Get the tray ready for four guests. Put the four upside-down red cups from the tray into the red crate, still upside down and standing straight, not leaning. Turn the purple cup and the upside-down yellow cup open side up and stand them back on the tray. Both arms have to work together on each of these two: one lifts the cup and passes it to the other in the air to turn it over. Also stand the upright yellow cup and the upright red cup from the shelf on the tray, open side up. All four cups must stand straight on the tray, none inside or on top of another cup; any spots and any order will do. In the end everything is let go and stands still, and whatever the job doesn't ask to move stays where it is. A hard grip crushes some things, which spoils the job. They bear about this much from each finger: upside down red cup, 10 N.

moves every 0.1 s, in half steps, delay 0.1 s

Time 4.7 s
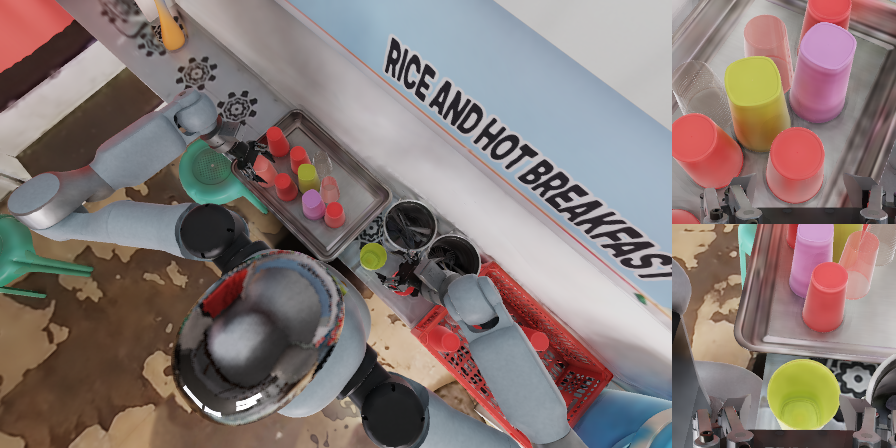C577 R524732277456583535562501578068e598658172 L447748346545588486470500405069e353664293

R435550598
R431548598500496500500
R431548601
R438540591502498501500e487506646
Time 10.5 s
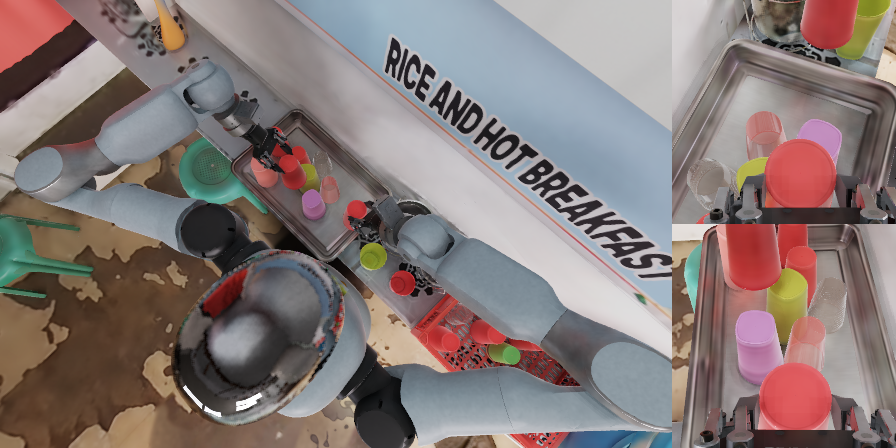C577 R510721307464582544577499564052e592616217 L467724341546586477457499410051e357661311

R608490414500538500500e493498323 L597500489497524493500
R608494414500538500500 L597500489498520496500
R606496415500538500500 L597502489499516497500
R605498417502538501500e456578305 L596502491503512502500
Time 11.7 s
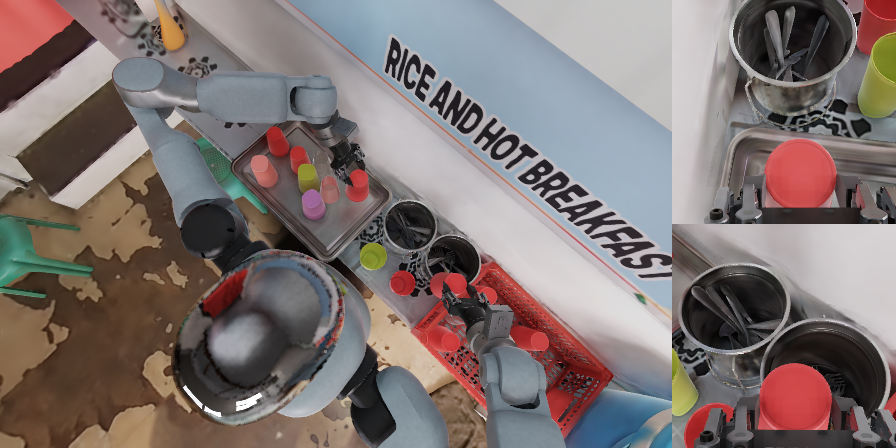C577 R573719259504582557600501493052e555612141 L514736334538588470438500421051e396657357

R618500409498540499500 L509592501
R615500409500538500500 L502584501
R620500410498540499500 L498574503e530492513
R617500410498540499500 L499558504e528484512
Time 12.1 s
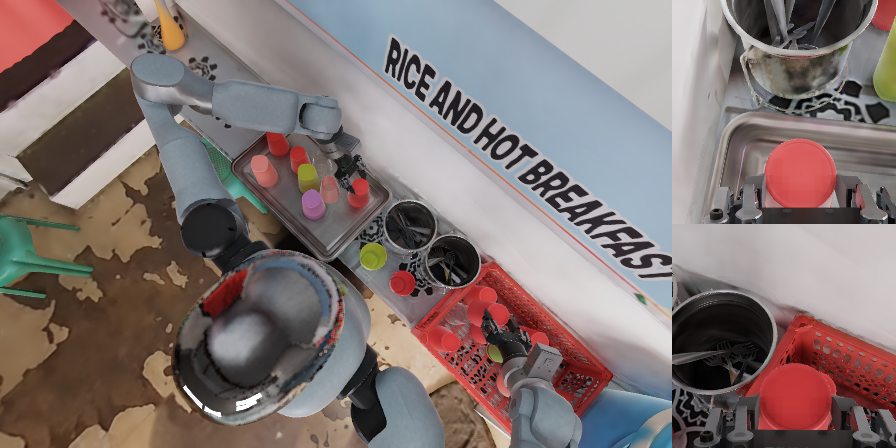C577 R597719240520582554594500465052e542604141 L516753334537588471438500422051e402658360

R617498410498538499500 L498546506
R618498409499538497500e507490512 L500532507
R619500407499538497500e514492512 L498528503
R615510407498538499500 L499516504e515486506
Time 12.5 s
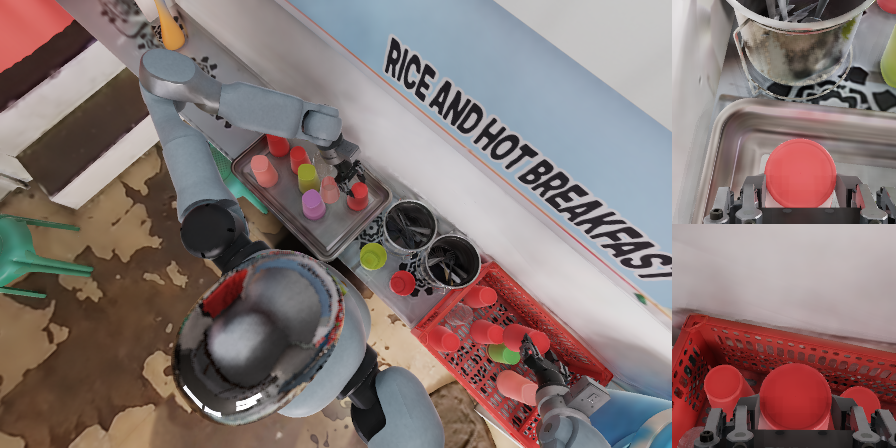C577 R620719224534582547581500441052e541603141 L516761334537588471438500421051e405656362

R614516408497538501500 L499508504e515480506
R603540418499534502500 L502500508
R598558421498532499500 L501502506
R575588437500526500500 L502502504
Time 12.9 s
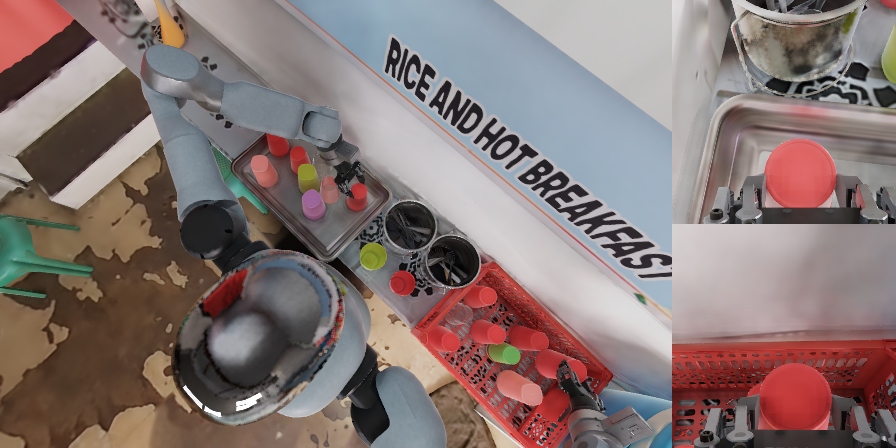C577 R641724207544582536564500423052e548607141 L516763334537588471438500422051e407654363

R560604451500520500500 L501500506
R533620469499512502500e575562503 L501500503
R519620479499508502500e570564507 Le508488503
R503604488 Le508486503
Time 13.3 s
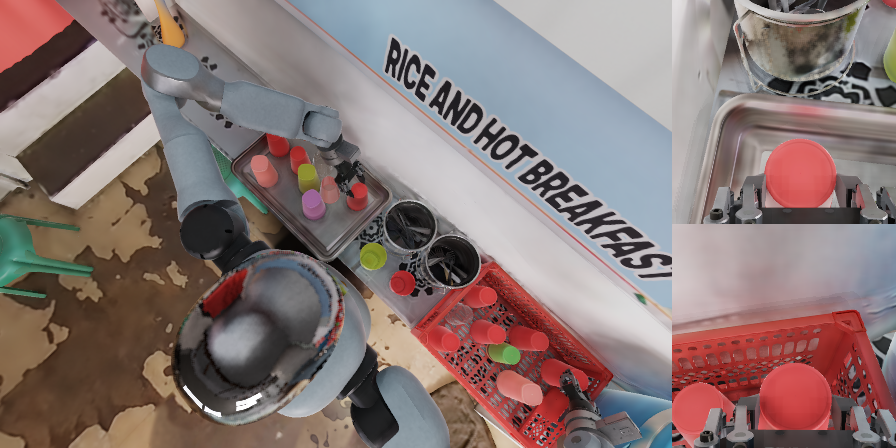C577 R652743200549581531554500416052e561618141 L516763334537588471438500421051e407654363

R500584493
R501558496
R501546496
R503524495
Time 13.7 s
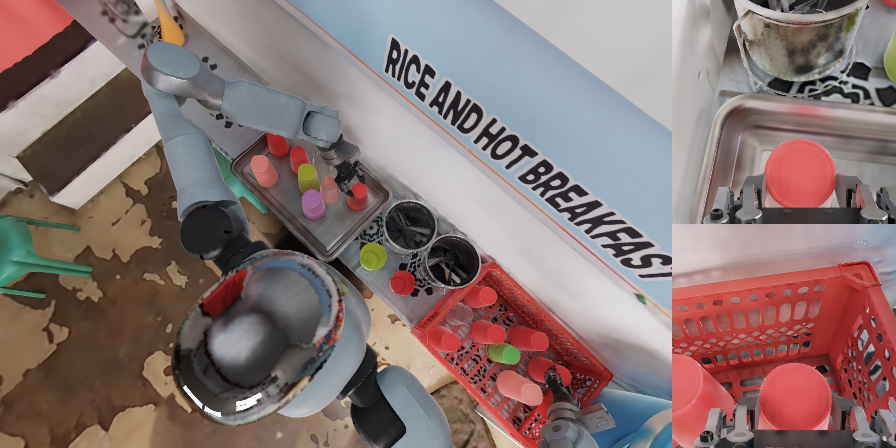C577 R652758199549582530553500415052e568627141 L516763335537588471438500421051e408653363

R501512496
R501504496
R499504497
R499504497
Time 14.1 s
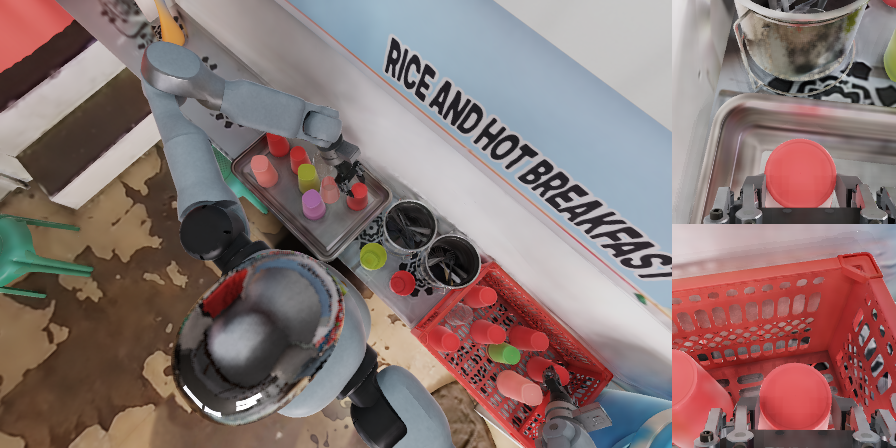C577 R652760199549582530553500415052e569629141 L516763335537588471438500421051e408652363

hold
hold
hold
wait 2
R500500500500500500514 L500500500501500503517
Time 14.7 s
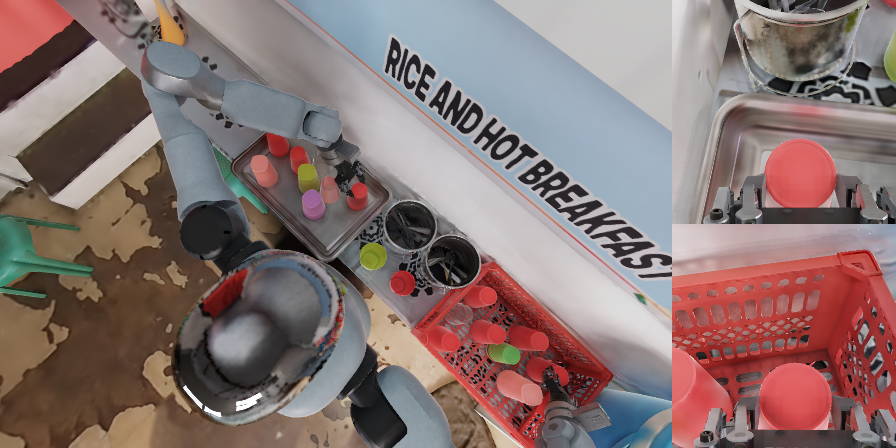C577 R652760198549582530553500415052e570629141 L516763335537588471438500421051e408652363

R500500500500500500510 L500500500501500503517
R500500500500500500507 L499500502500500500513
hold
hold
